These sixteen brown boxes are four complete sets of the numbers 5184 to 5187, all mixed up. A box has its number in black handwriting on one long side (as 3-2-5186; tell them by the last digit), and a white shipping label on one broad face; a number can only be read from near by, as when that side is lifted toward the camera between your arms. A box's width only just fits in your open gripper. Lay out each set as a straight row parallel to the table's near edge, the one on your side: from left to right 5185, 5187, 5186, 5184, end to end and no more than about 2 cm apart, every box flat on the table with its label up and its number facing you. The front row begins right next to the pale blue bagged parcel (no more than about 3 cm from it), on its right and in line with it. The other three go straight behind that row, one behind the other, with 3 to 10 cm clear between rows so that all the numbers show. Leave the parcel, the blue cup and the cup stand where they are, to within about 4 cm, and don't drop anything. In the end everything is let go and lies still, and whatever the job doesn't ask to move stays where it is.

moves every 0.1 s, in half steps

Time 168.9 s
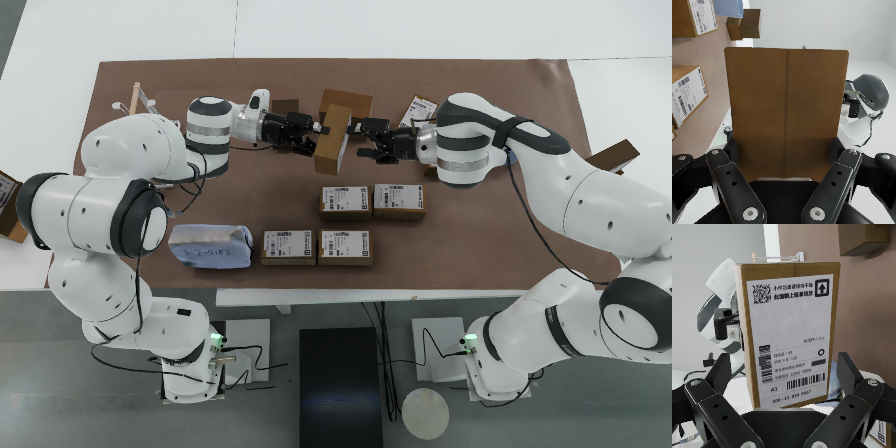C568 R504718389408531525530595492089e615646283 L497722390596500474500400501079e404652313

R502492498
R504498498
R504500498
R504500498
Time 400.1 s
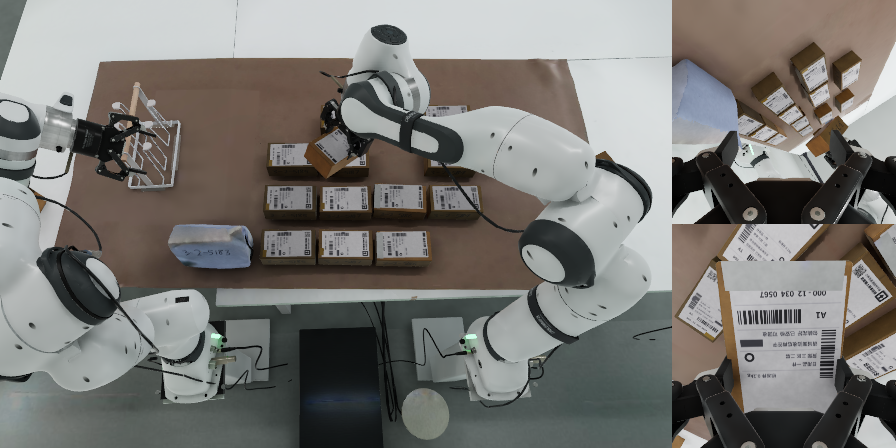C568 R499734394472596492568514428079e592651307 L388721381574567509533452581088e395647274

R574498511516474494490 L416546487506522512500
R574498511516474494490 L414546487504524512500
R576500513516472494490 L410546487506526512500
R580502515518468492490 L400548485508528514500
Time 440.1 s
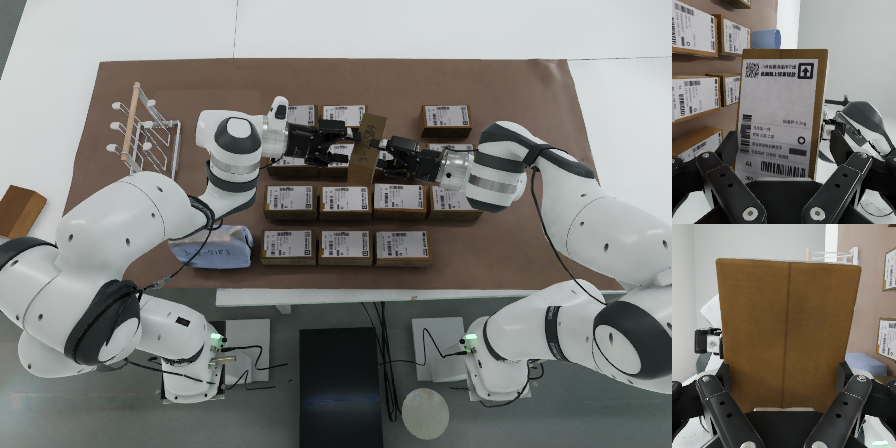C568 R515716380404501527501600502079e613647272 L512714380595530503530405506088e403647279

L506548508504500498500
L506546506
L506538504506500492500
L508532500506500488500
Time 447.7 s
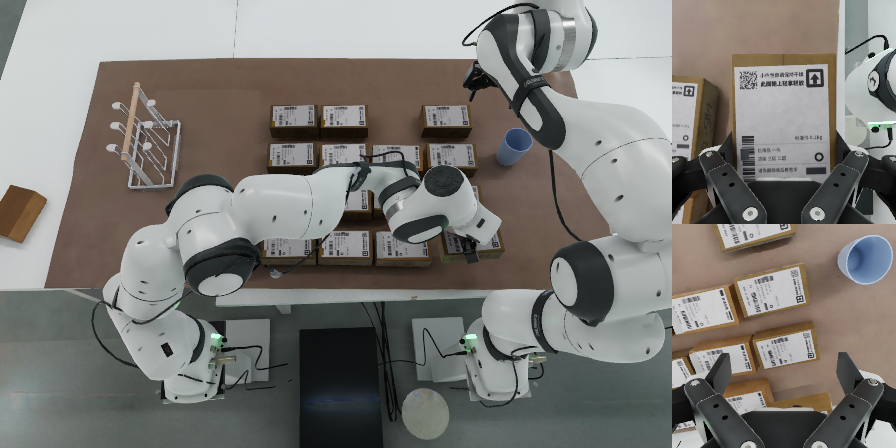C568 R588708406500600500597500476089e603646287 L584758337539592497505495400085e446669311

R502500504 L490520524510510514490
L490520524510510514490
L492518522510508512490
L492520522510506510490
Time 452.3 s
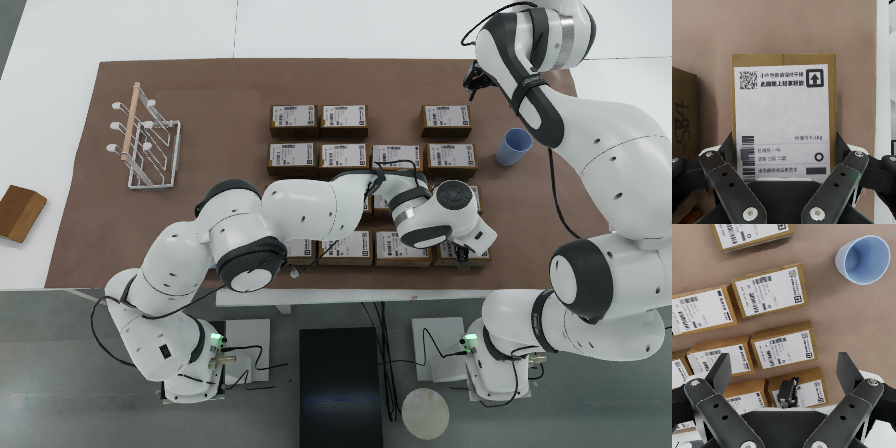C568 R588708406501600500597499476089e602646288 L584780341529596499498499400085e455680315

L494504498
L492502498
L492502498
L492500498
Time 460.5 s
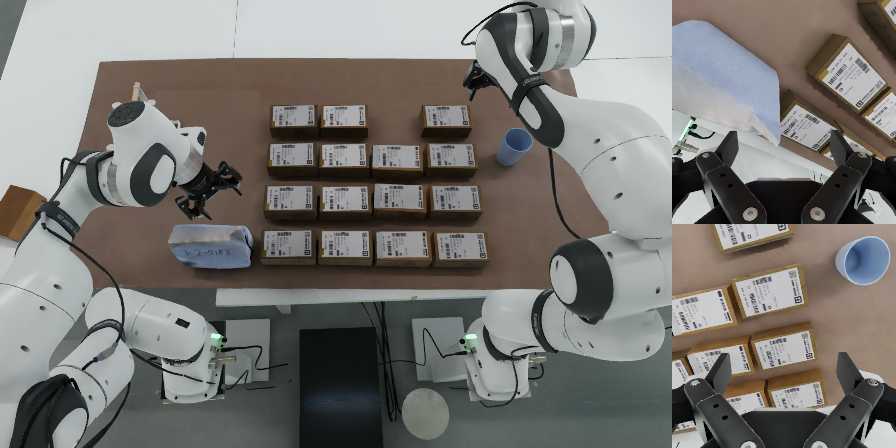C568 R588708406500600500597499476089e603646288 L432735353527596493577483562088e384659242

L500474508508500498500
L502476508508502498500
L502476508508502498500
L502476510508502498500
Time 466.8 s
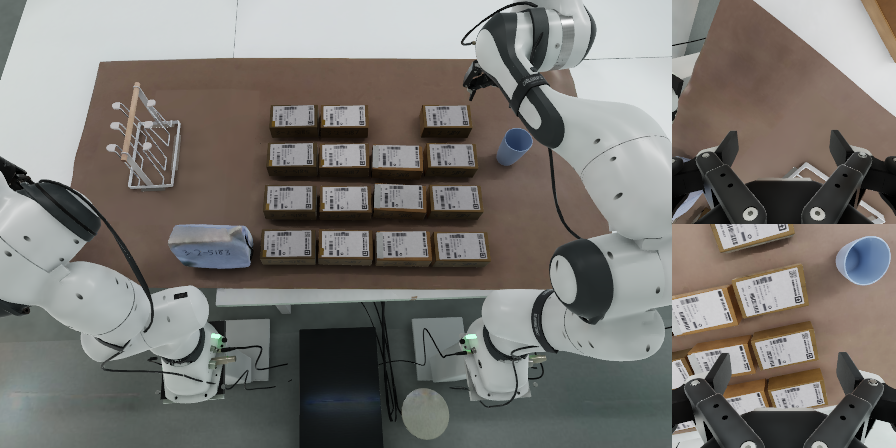C568 R588708406500600500597500476089e603646288 L309750363524596490442523578088e383650299

L416520529498460502500
L436516525500468500500
L430518525498468500500
L428518527496464500500
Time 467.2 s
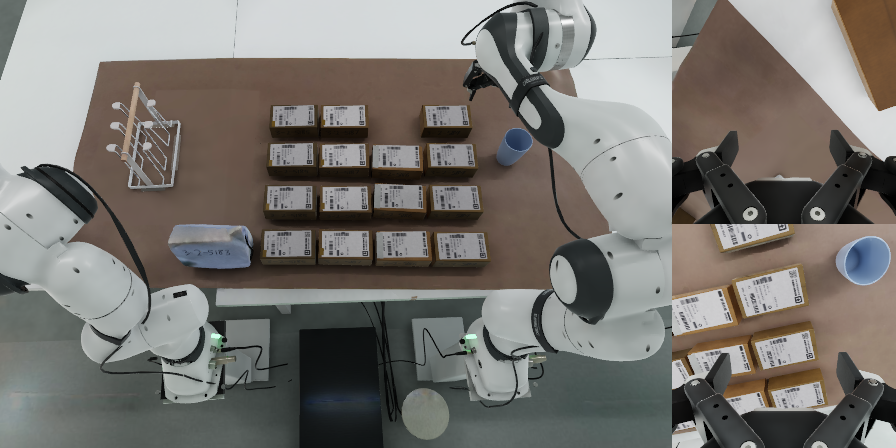C568 R588708406500600500597500476089e603646288 L298753365524597491431524569088e378653308

L418518527496460500500
L438512523498468500500
L432516523496468500500
L428516525496464500500
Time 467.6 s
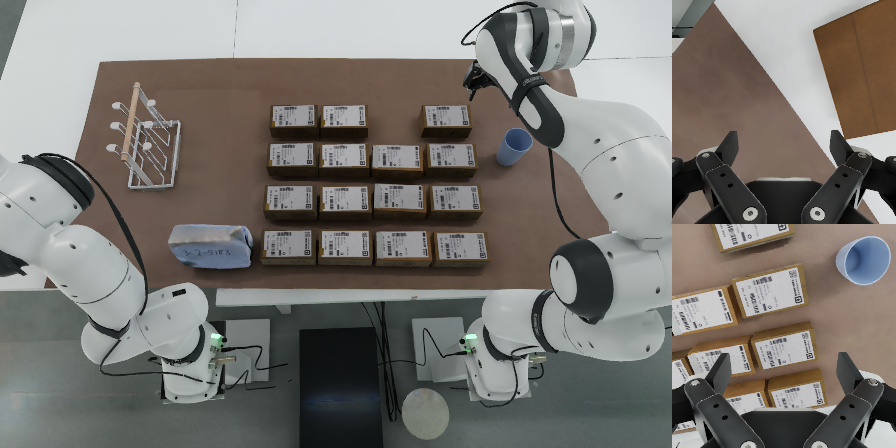C568 R588708406500600500597500476089e603646288 L287756366524597490422525557088e372658316

L416516525496460500500
L434512523498468500500
L430518521498468500500
L430522525498468500500
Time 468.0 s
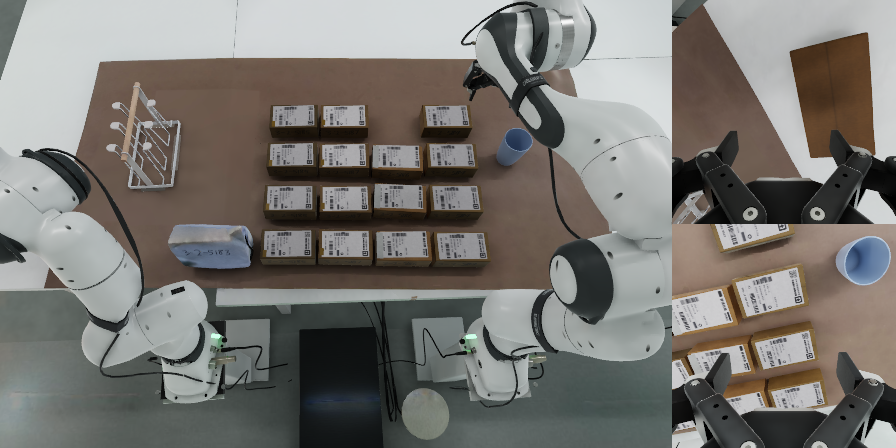C568 R588708406500600500597500476089e603646288 L277759367524597490414526545088e365665323

L432520525498468500500
L436524523498470500500
L446528521500474500500
L456526521502476500500
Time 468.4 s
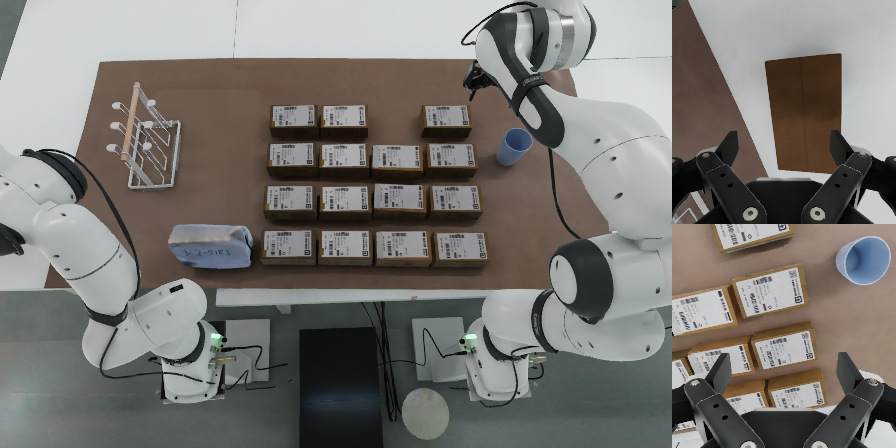C568 R588708406500600500597500476089e603646288 L268764368524597489410526534088e359672328

L468518518502480500500
L478514518504484498500
L486510518506488498500
L490510518506488498500
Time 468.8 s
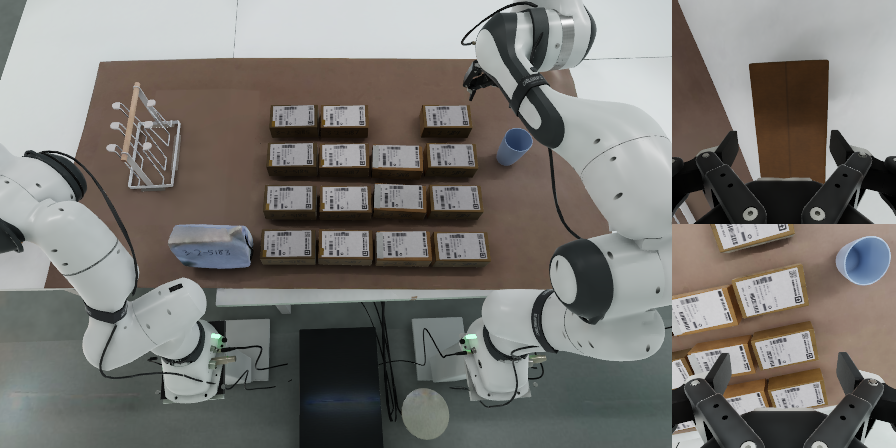C568 R588708406500600500597500476089e603646288 L265767368524596489409527531088e356676330

L494510516506488498500
L496506516506490500500
L496506516508490500500
L496508516508490500500
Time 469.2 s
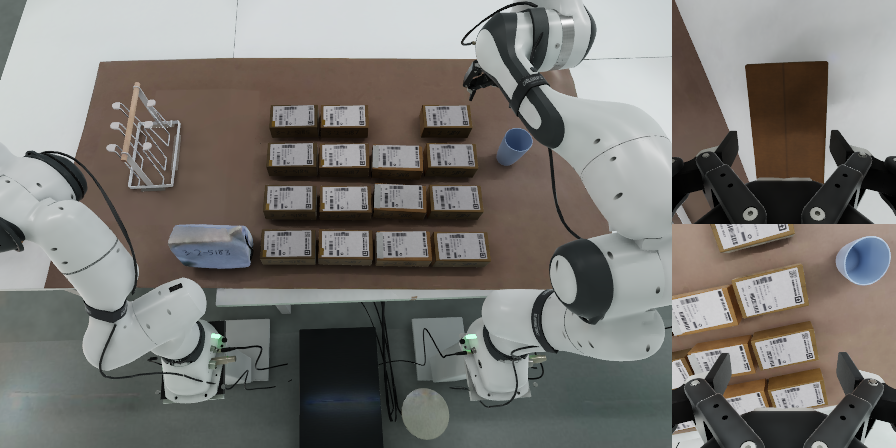C568 R588708406500600500597500476089e603646288 L265769368525596488409527530088e355677331

L496508518508490500500
L496506518508490500500
L494502518508490500500
L494498518510490502500
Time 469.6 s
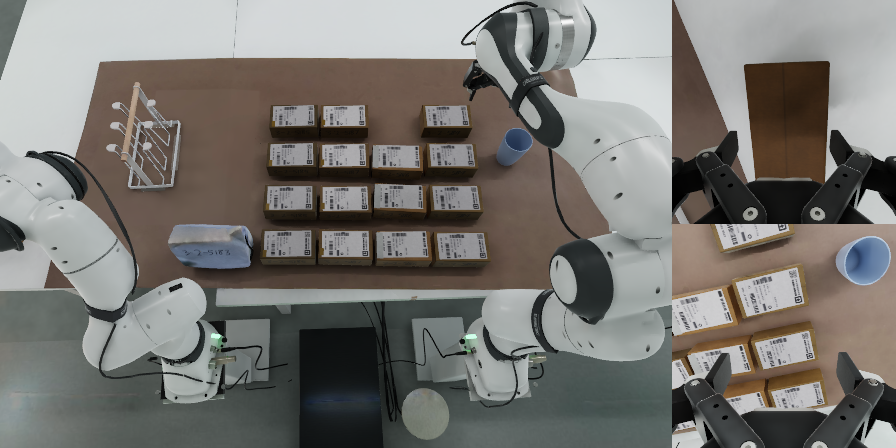C568 R588708406500600500597500476089e603646288 L265771368525596488409528530088e355677331

L494496518510490502500
L494496518510490502500
L494496512508492502500
L498496508506496500500
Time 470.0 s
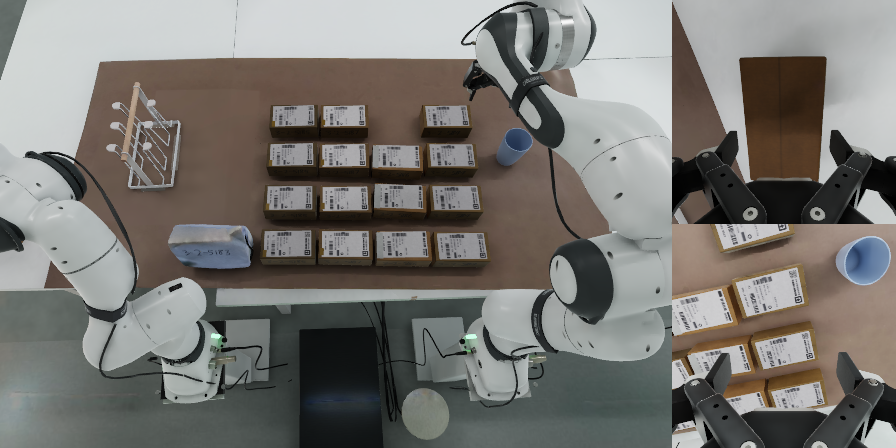C568 R588708406500600500597500476089e603646288 L264771370525596491407526527088e354677331

L500496506
L504496504
L504496504
L504496502
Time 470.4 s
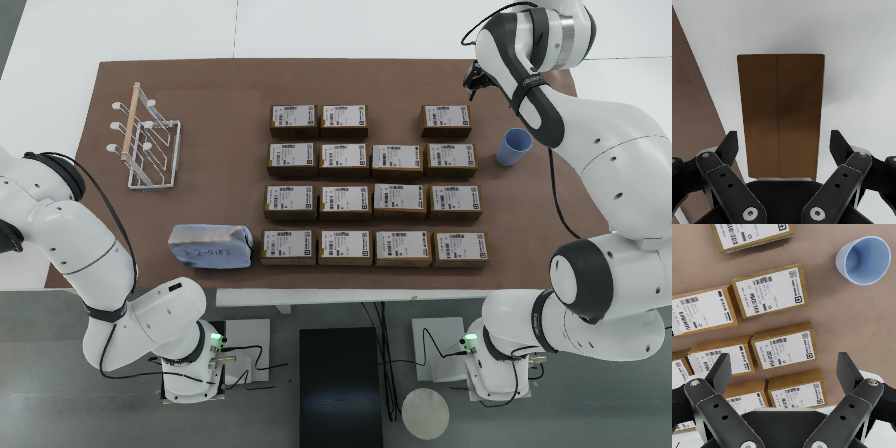C568 R588708406500600500597500476089e603646288 L264771370525597493407526527088e354677330

L504496500
L504496498
L502496498
L502498498
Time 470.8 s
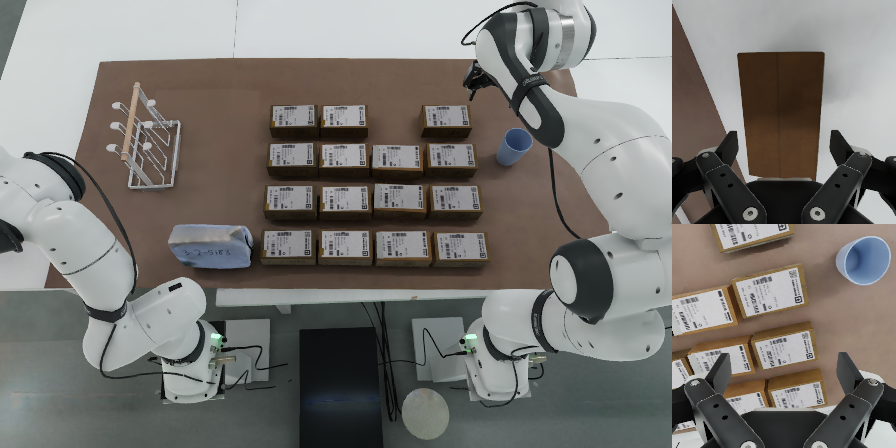C568 R588708406500600500597500476089e603646288 L264770371525597493407526527088e354677330

L504500496
L504502496
L504502496
L504502498
L504502498
L504502498
L502500498
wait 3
L498498496
L494498494
L494512494
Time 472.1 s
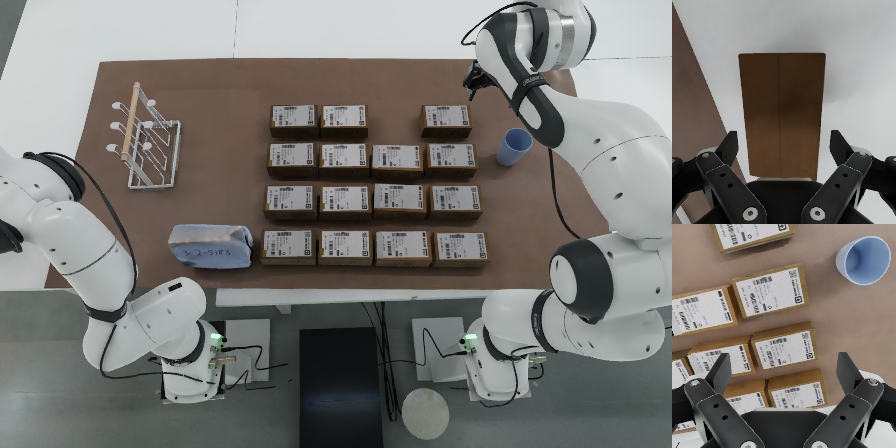C568 R588708406500600500597500476089e603646288 L264770370525597493407526527088e354677330

L496524494
L496534496
L494540500
L494538500
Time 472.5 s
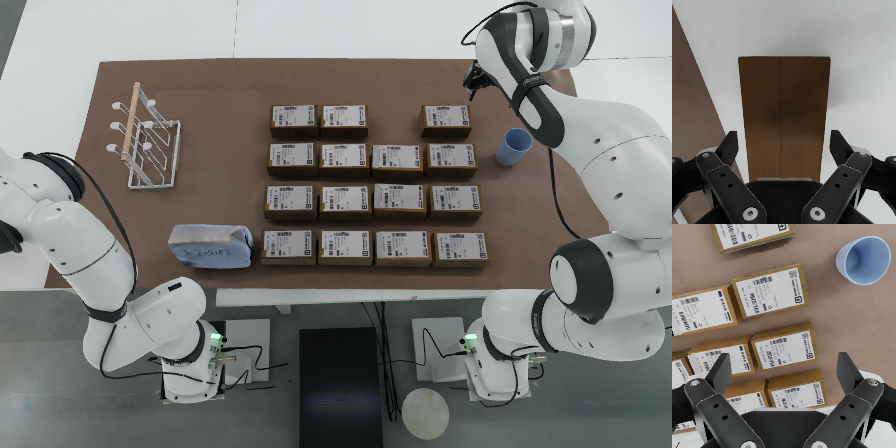C568 R588708406500600500597500476089e603646288 L265773369526596493407527526088e354677330

L494534500
L502526498
L510520496
L516514496500502506500
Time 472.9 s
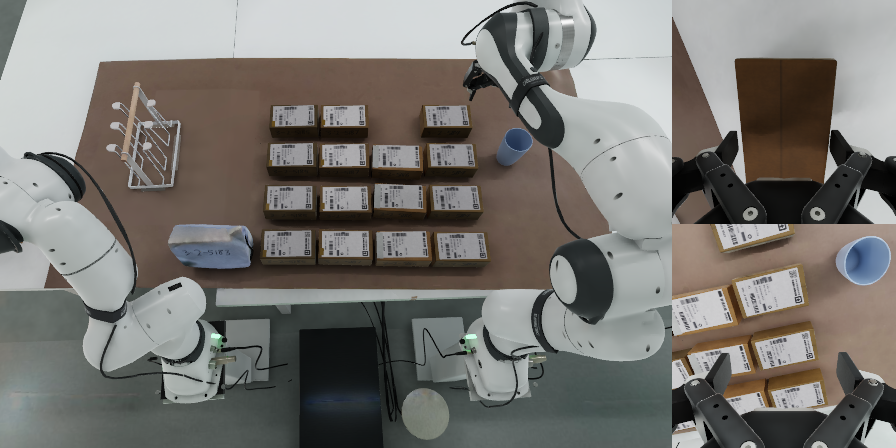C568 R588708406500600500597500476089e603646288 L266776369526596493407527526088e354677330

L524508496500504508500
L524504496502504508500
L524502490500504508500
L518506486500502510500
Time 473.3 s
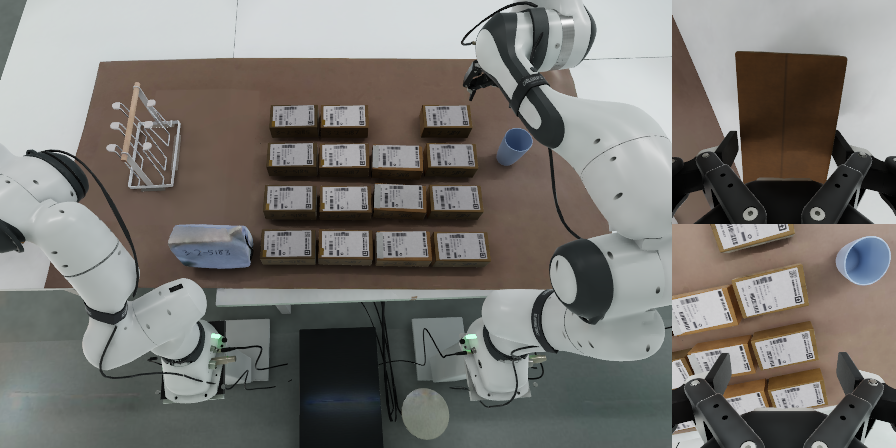C568 R588708406500600500597500476089e603646288 L269778369524597495407525527088e358674330

L512510484498502510500
L506510484498504508500
L504512486496504508500
L502514486496504508500
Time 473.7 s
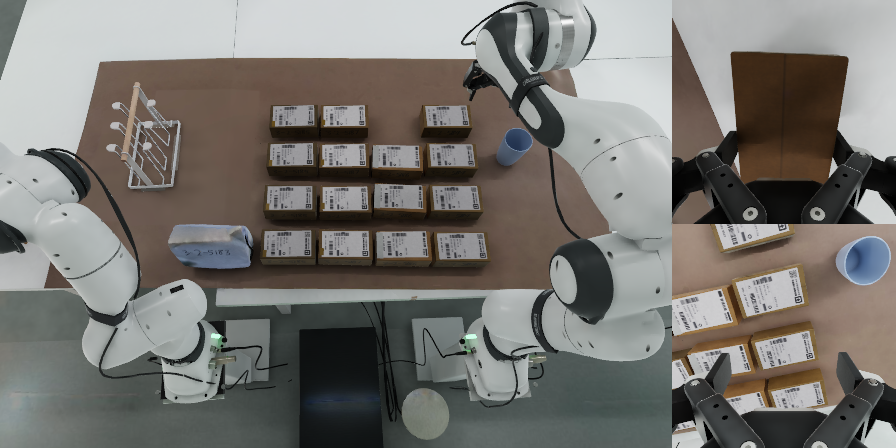C568 R588708406500600500597500476089e603646288 L271779369522598497406522526088e360671329

L500514488498504514500
L500512486498504518500
L498508486500504524500
L498504486502504526500
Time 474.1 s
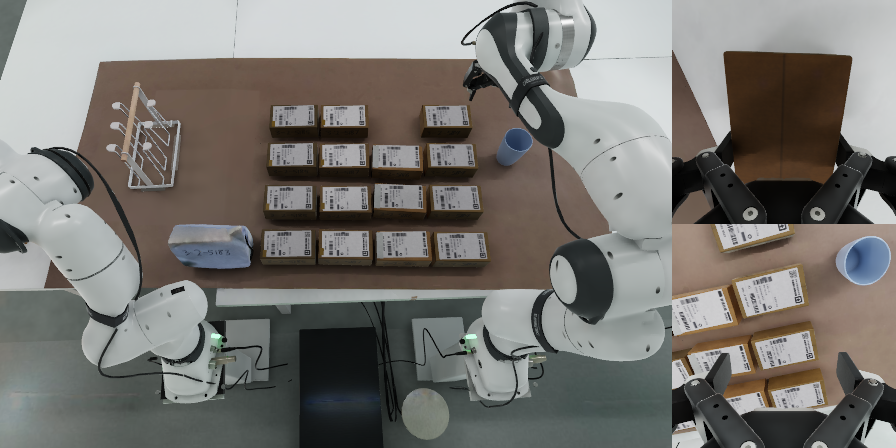C568 R588708406500600500597500476089e603646288 L271782369514599498405514527088e363669328

L498500486502502528500
L496496486502502528500
L496494486500502522500
L498492488498502514500
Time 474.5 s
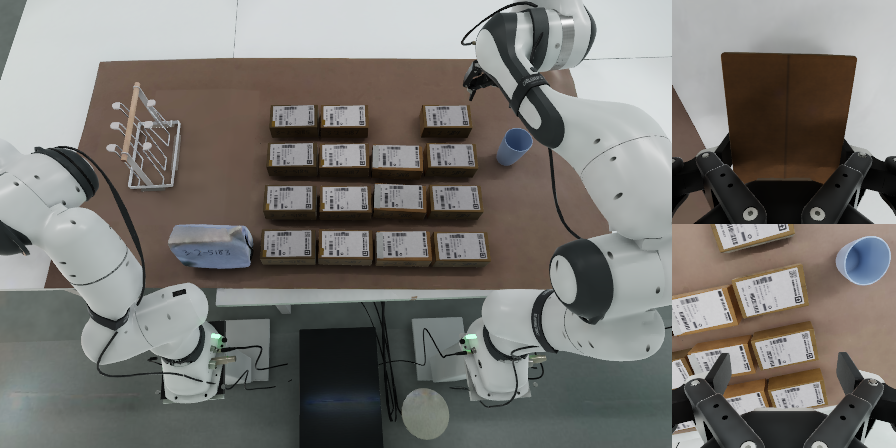C568 R588708406500600500597500476089e603646288 L271783369504600501404503528088e367665326

L496490488496500508500
L492490488496500506500
L488490490496500506500
L488492490496500506500
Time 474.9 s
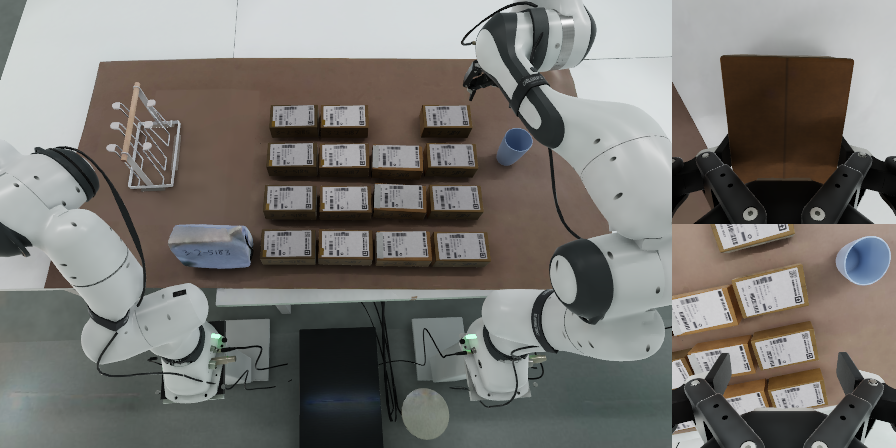C568 R588708406500600500597500476089e603646288 L271782368502600501404502528088e368664325

L490492492496500506500
L494494496
hold
hold
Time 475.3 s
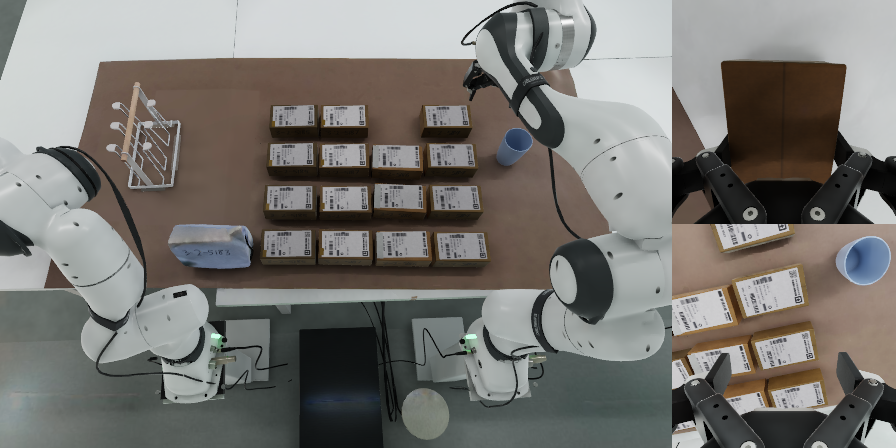C568 R588708406500600500597500476089e603646288 L270782368500600500404500528088e369664325

hold
hold
L500500500500500500460
L500500500500500500460
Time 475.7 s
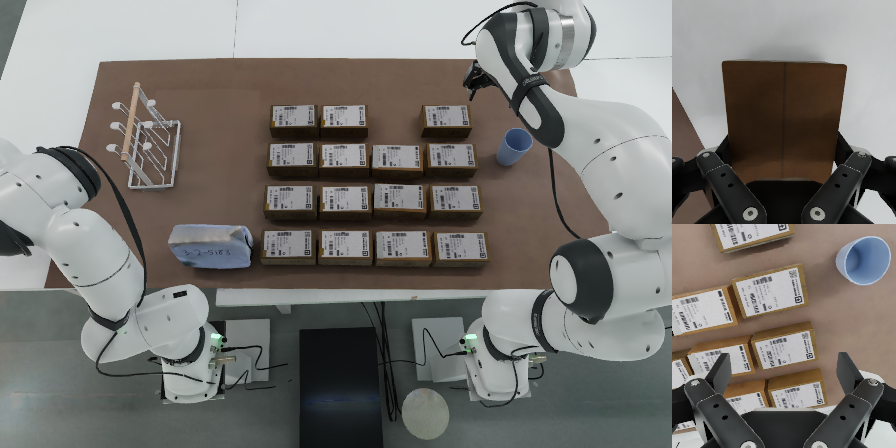C568 R588708406500600500597500476089e603646288 L270782368500600500404500528086e369664325

L502480500500500500460
L504460500500502498460
L520434502502506494460
L538416504502510488460
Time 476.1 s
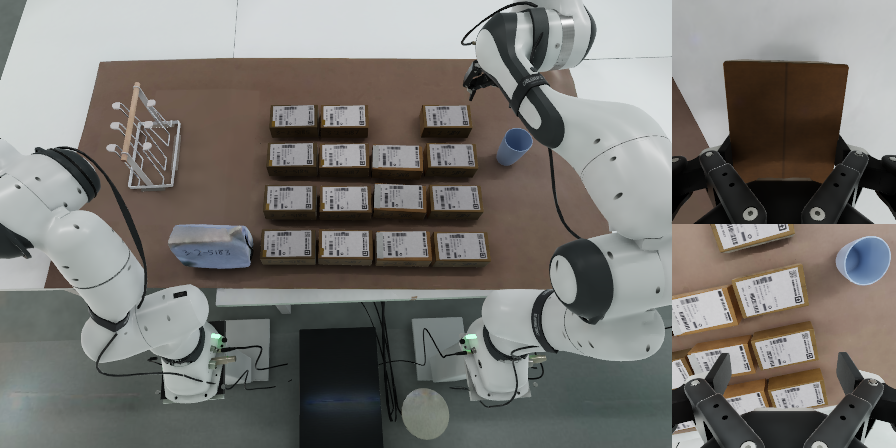C568 R588708406500600500597500476089e603646288 L271777367500600499404500530085e370662323

L548410505502512486490
L558410507504518484490
L566414509504520482490
L572420509506524480490
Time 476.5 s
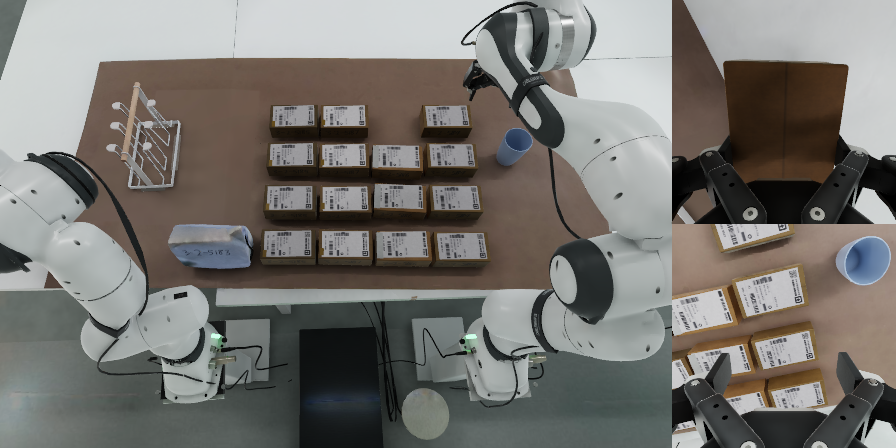C568 R588708406500600500597500476089e603646288 L279765368507600501407506536085e374657316

L560438507504522482490
L560438505506524482490
L564436505506526482490
L570430507506528480490
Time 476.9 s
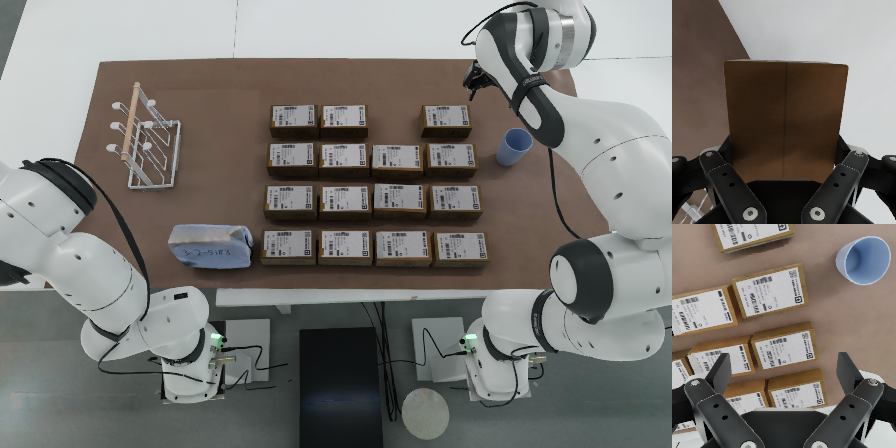C568 R588708406500600500597500476089e603646288 L288757368515599502411513544085e377654311

L558438509506524484490
L560432511508524484490
L562428511508526482490
L570422513510528480490
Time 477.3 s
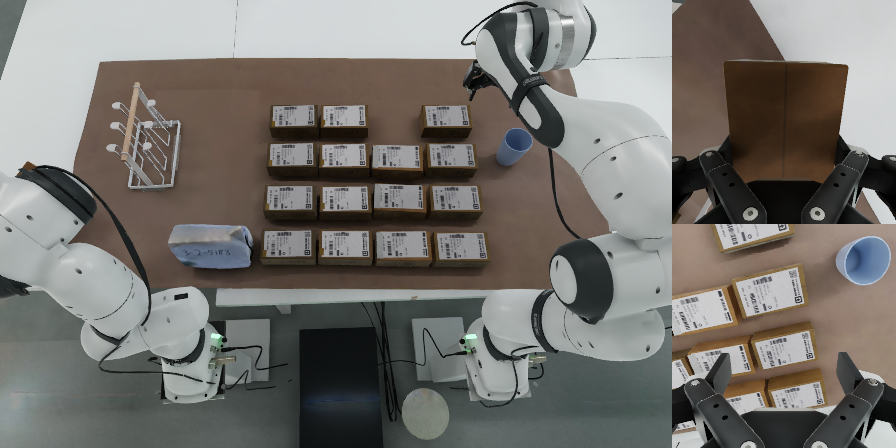C568 R588708406500600500597500476089e603646288 L297749368524597503417519553085e379652306

L556432513508524484490
L558430515510524484490
L564428515512526482490
L570420515512528480490
